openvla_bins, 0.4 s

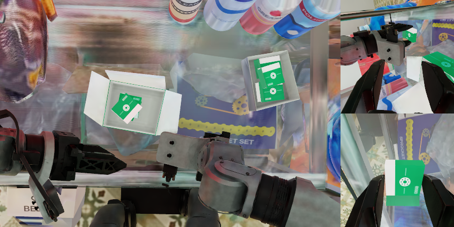R 67 70 689, -4 2 100, 22 -97 2, 38. L -85 69 571, 83 14 53, -51 -17 84, 43. Camera 699, 5 -1 -100

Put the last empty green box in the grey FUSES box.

129 126 113 129 129 126 85 128 128 128 128 128 128 132
